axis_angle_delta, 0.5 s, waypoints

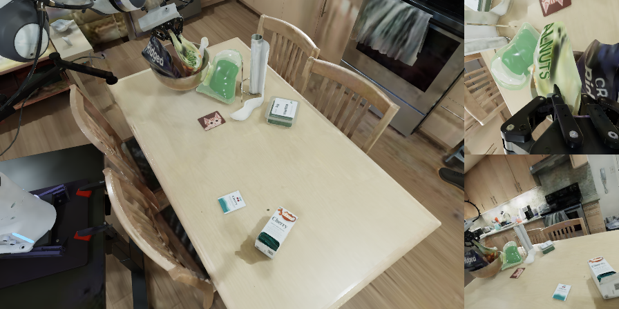R 573 518 279, 32 4 -95, -95 8 -31, 22. Camera 502 -491 915, 16 55 -82, 96 -28 0

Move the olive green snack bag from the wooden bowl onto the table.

position: 0.7 0.1 16.1; rotation: -0.14 0.98 -0.15 0.5; gripper: 0.0
